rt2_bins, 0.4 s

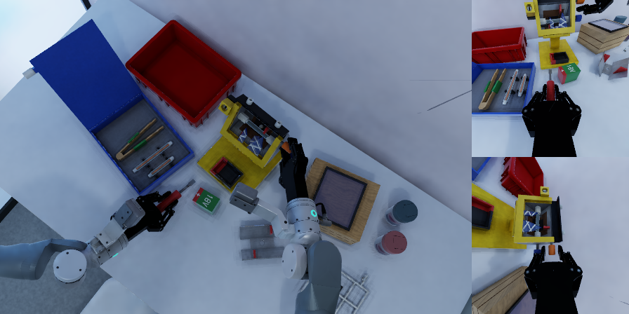R 678 -66 159, 72 60 -34, 45 -3 89, 34. L 447 95 47, 90 -17 -40, -21 -97 -6, 20. Camera 383 -143 1030, 23 17 -96, 60 -80 0

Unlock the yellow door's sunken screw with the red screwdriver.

0 128 128 128 128 128 128 134 127 128 117 131 128 127 255
